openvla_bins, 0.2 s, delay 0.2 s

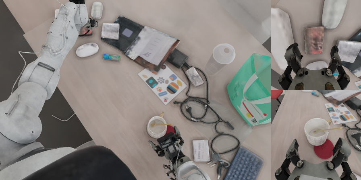R 112 188 964, -42 -63 66, 88 -45 14, 120. L -254 -332 1145, -2 -11 99, 100 -6 2, 101. Camera 1035, 0 -30 -95

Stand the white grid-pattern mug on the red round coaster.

125 124 132 128 128 128 255 128 128 128 128 128 128 214
